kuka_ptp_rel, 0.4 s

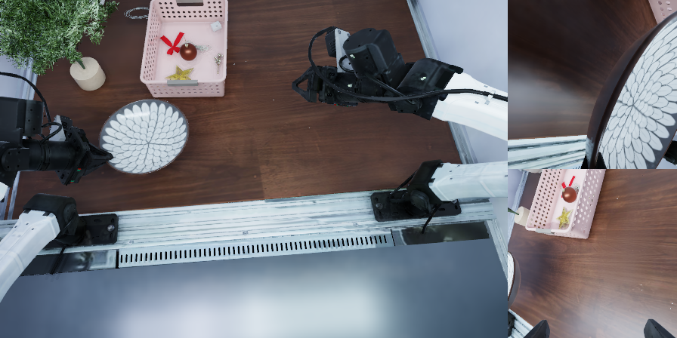R joints 49 61 50 -29 0 47, 215 -154 202, 50 57 -65, 20 -80 -56, 68. L joints -12 33 34 -63 30 -53, 124 287 136, 29 -57 -77, 44 -64 64, 2. Camera -231 -8 843, 39 -2 -92, -8 -100 -1

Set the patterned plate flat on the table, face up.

R: PTP_REL {A1 9.08, A2 2.44, A3 1.12, A4 -3.13, A5 3.62, A6 16.18}
R: GRIP(48.3)
L: PTP_REL {A1 -17.35, A2 10.75, A3 -1.06, A4 14.70, A5 -4.94, A6 -7.46}
L: GRIP(0.0)
